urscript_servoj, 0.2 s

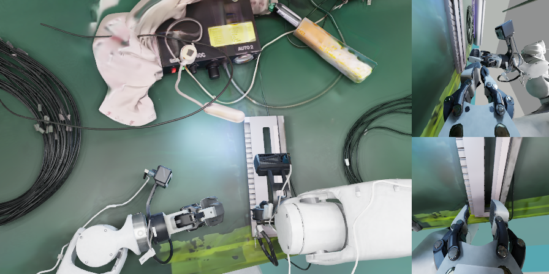R joints 26 -30 -70 -136 66 48 -16, 193 -261 55, 9 -2 -100, -22 -98 0, 44. L joints 85 -86 -54 -74 -5 -19 -56, 226 -149 89, 1 -100 0, 9 0 100, 0. Camera 289 -50 853, 12 -15 -98, -27 -96 11
servoj([0.4611, -0.5310, -1.2285, -2.3691, 1.1438, 0.8411, -0.2841]) # right
rq_move(161) # right
servoj([1.4863, -1.5096, -0.9403, -1.2982, -0.0870, -0.3339, -0.9695]) # left
rq_move(255) # left

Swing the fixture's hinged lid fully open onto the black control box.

servoj([0.4598, -0.5336, -1.2327, -2.3693, 1.1444, 0.8405, -0.2840]) # right
rq_move(164) # right
